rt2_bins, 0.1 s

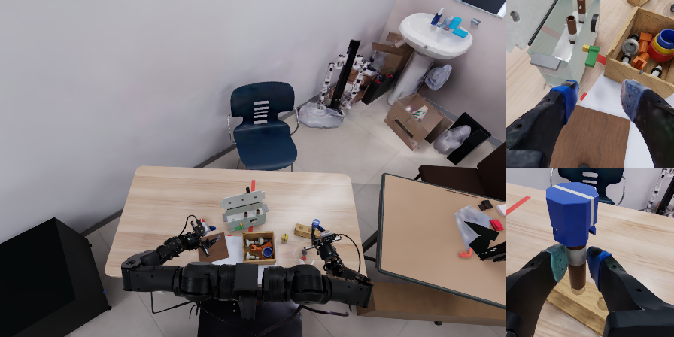R 302 -271 148, 94 30 -17, 31 -95 5, 16. L 249 158 174, 48 -75 -45, -84 -54 -1, 36. Camera -161 -4 1321, 54 1 -84, 4 -100 1

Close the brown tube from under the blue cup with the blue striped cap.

0 130 121 124 130 127 119 255 128 128 128 128 128 128 157
